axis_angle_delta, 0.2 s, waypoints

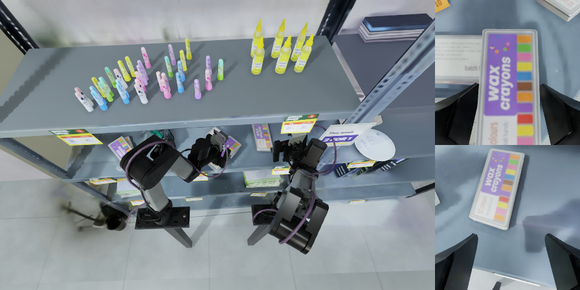R 268 -273 90, 89 24 -38, 25 -97 -1, 86. L 281 -19 43, 66 -65 -39, -70 -71 0, 75. Camera -199 15 880, 52 -1 -85, -3 -100 -1

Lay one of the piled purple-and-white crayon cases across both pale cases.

right position: 0.0 0.0 0.0; gripper: 8.7
left position: 0.0 0.0 -0.1; gripper: 8.7
